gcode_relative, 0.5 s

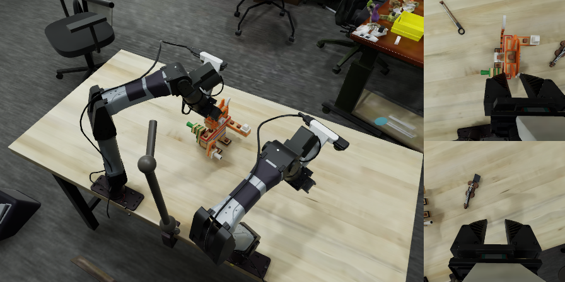R 222 -321 216, 48 -17 -86, -34 -94 -1, 45. L 330 40 227, 48 -7 -87, -18 -98 -2, 39. Camera -382 -345 1064, 56 29 -78, 47 -88 0

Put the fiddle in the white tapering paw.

T1 G91 G1 X0.0 Y0.0 Z0.0 A0.0 B0.0 C0.0 S45.6
T2 G91 G1 X5.5 Y-0.8 Z-16.9 A-0.1 B-0.2 C0.2 S38.9
